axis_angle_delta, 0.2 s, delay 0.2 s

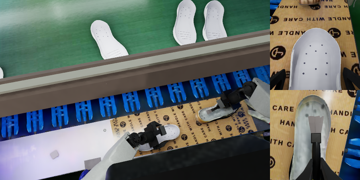R 376 -444 -289, -8 42 -90, 98 22 1, 11. L 305 -125 -345, 8 -81 -58, -99 -11 1, 89. Camera 165 56 793, 34 -7 -94, -20 -98 0

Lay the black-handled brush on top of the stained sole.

right position: -0.3 -0.2 -1.3; rotation: -0.57 0.52 -0.64 0.7; gripper: 0.0
left position: 0.1 -0.2 -0.2; rotation: -0.57 -0.77 0.31 0.3; gripper: 9.0
